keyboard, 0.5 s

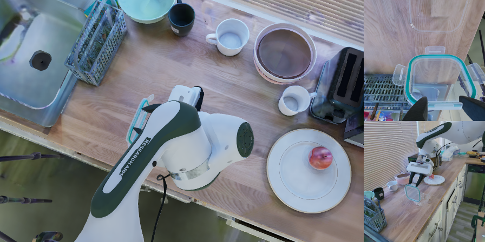R -99 927 215, -66 69 28, -37 2 -93, 50. Camera 1148, 0 97 22, 100 0 0

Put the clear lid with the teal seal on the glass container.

> f1 x6
